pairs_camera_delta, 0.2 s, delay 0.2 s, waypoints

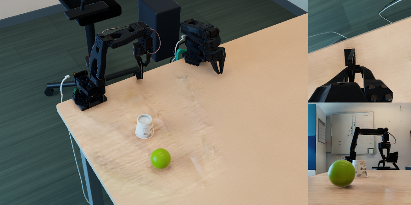R -34 -139 1514, -3 74 67, 98 -10 16, 13. Camera 998, 0 -74 -68

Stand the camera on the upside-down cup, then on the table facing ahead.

position x=+0 y=+25 z=-72 rotation rx=+1.2 ry=+13.0 rz=+8.4 grip=-13
